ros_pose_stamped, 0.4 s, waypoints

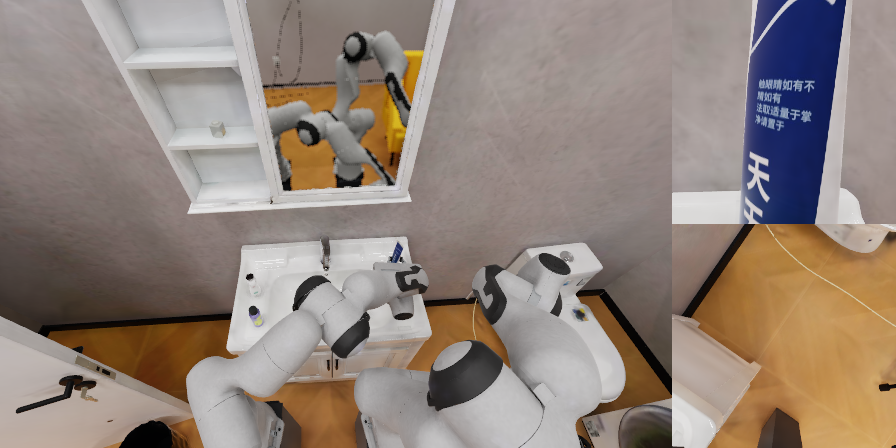R 214 -579 262, 0 0 -100, -82 -57 0, 78. L 561 -346 69, 98 -12 -15, -12 -99 0, 32. Camera -122 -40 1116, 65 -4 -76, -7 -100 0
right_pose: {position: {x: 0.2137, y: -0.5793, z: 0.2617}, orientation: {x: -0.887, y: 0.463, z: -0.002, w: 0.001}}
right_gripper: {position: 0.0780}
left_pose: {position: {x: 0.5607, y: -0.3456, z: 0.0691}, orientation: {x: 0.756, y: -0.047, z: 0.652, w: 0.041}}
left_gripper: {position: 0.0324}

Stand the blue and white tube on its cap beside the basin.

right_gripper: {position: 0.0776}
left_pose: {position: {x: 0.5633, y: -0.3530, z: 0.0476}, orientation: {x: 0.753, y: -0.053, z: 0.654, w: 0.049}}
left_gripper: {position: 0.0000}
